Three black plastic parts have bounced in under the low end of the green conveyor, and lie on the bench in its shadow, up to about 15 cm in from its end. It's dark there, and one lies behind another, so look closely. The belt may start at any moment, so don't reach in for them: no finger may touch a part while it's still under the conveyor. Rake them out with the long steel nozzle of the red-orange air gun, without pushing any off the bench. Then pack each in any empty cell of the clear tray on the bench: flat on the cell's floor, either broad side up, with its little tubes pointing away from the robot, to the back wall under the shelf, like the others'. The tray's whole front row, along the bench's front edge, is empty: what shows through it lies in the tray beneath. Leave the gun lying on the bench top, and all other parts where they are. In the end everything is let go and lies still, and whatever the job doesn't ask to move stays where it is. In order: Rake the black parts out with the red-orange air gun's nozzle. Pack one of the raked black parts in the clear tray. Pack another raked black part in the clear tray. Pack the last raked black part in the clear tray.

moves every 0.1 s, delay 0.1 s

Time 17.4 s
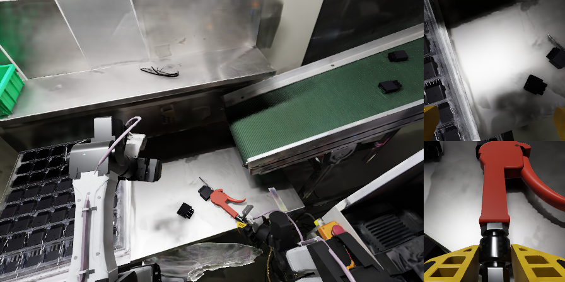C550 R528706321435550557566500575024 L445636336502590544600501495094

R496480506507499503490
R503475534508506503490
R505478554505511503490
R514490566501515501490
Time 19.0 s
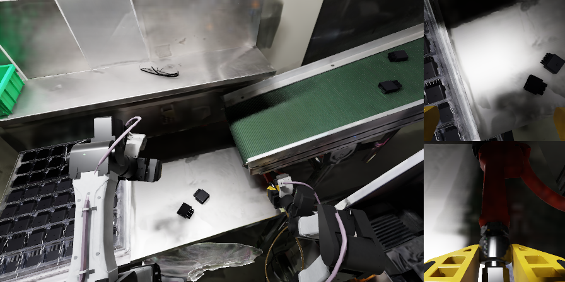C550 R565701355473546585595497532024 L445636336502590544600501495094

R501509498497501500490
R501508498
R501508498
R501507498
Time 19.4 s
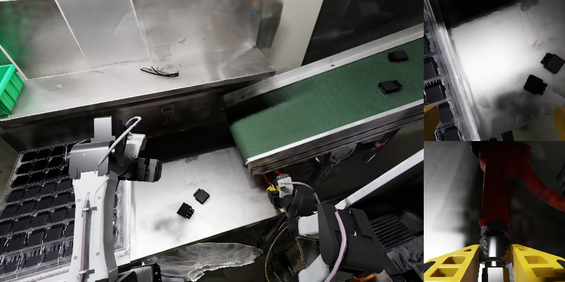C550 R565702355473547584595498531024 L445636336502590544600501495094

R501505499
R500502499
hold
hold
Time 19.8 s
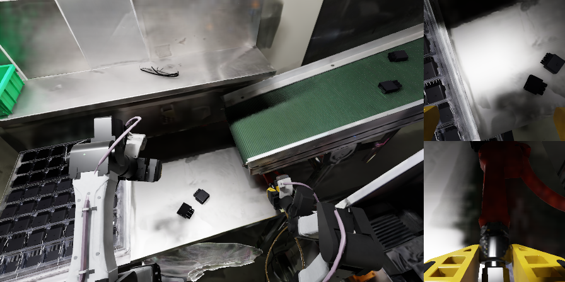C550 R566703355474548584595498531024 L445636336502590544600501495094

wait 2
R499509497497500501490
R499517495494500501490
R492516495495498501490
R486509496497496501490
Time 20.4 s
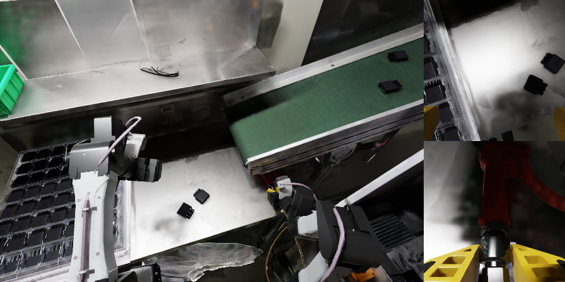C550 R566706354474550582595499531024 L445636336502590544600501495094

R480503497499494501490
R473502496499492501490
R464502494499489501490
R459502492499487501490
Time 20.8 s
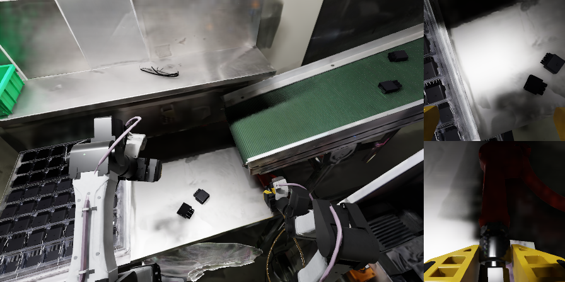C550 R561707354470551580594500535024 L445636336502590544600501495094

R454502490499485501490
R453502488499485501490
R454502485499483501490
R457502483499482501490
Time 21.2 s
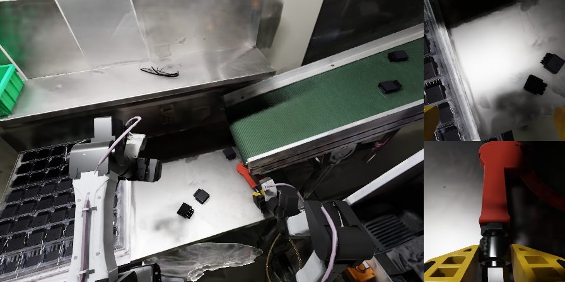C550 R548707352459551575588500548024 L445636336502590544600501495094

R460503479499480501490
R461502477500477501490
R463502474501475501490
R464502472501474501490
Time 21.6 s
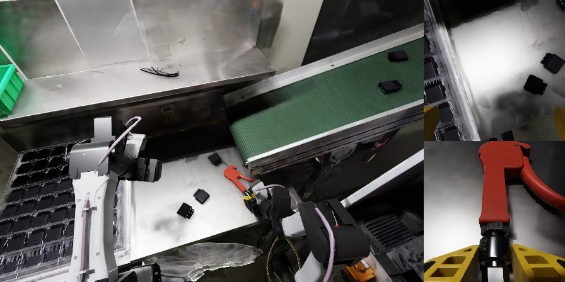C550 R538708348447552568579501561024 L445636336502590544600501495094

R468501473501476502490
R471501475500479502490
R484493487503487502490
R495486497505493502490
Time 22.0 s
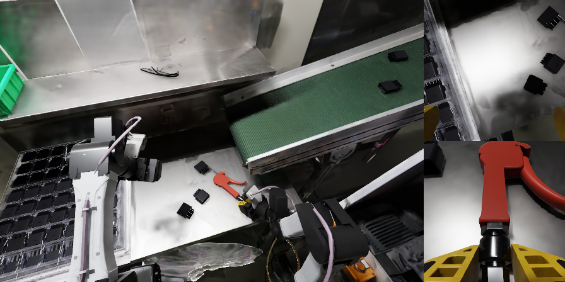C550 R531708343436551558567501574024 L445636336502590544600501495094

R495485513504503501490
R491484526503510500490
R484487539502520499490
R477491543500525500490
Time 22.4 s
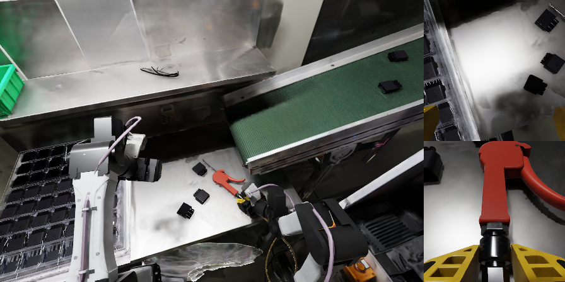C550 R530706347439550561570498571024 L445636336502590544600501495094

R471496542499533502490
R471496542499539505490
R476499533500537506490
R486504525501533506490
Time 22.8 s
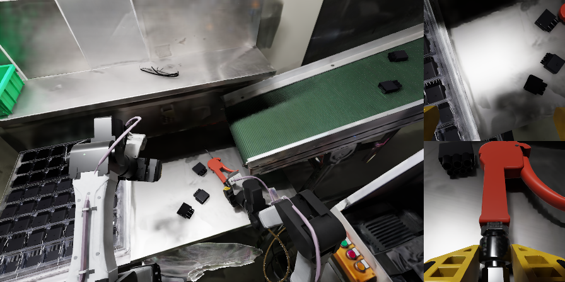C550 R517705359456550574585497552024 L445636336502590544600501495094

R500512514499524503490
R506516507498516500490
R506509504499510500490
R503504502499505500490
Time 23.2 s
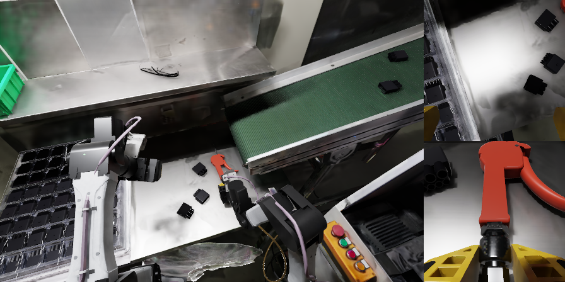C550 R515708363472550582595499533024 L445636336502590544600501495094

R500504500499503500490
R499504499
R499504499
R499504499
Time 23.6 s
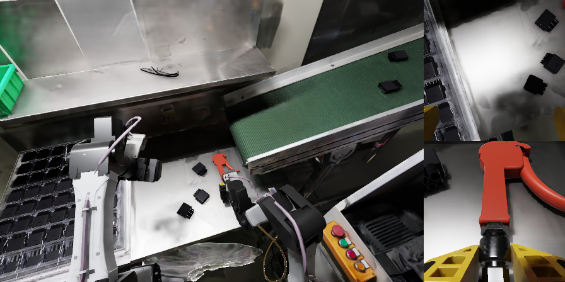C550 R516708364474550582595500530024 L445636336502590544600501495094

R498503499
R498503499
R499503498
R499503498
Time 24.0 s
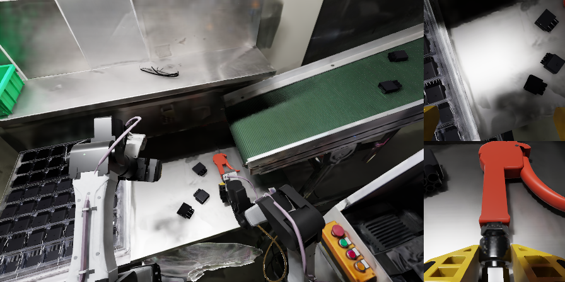C550 R516708364476550583596499529024 L445636336502590544600501495094

R499503498
R499503498
R499503498
R499503498
R499503498
R499503498
R499503498
R500503498
R500503498
R500503499
R500502499
R500502499500500500524 L508516507496516506500
R500502499500500500524 L516532513493532512500
R503492493500500500520 L526550516489549517494
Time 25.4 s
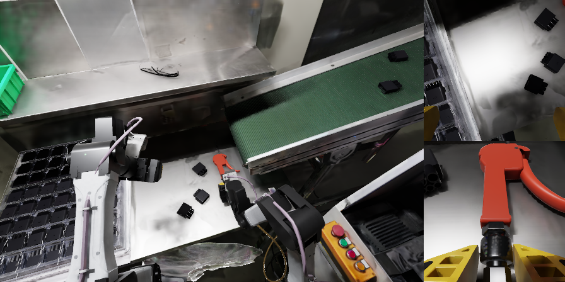C550 R515709364476550583596499529036 L447638337503590543599502489094

R508479488 L530559515487558520494
R512466477 L531561509488563521493
R514453469 L532561504489566521500
R515444464505501503500 L531560497489568519494
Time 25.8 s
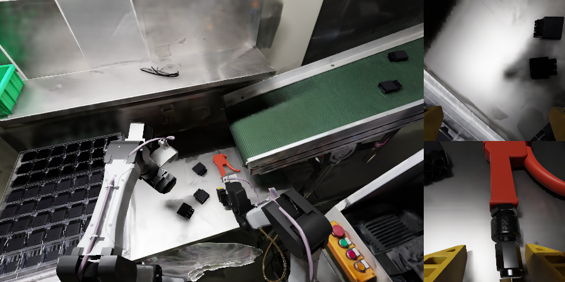C550 R516707358476555580595498530047 L457657341507596529576513437087

R518444460506502503500 L531560493490569518500
R520454463505503503500 L529560487490570516495
R519462468505504502500 L529559482490571514500
R515475483505505502500 L525555478490568512495
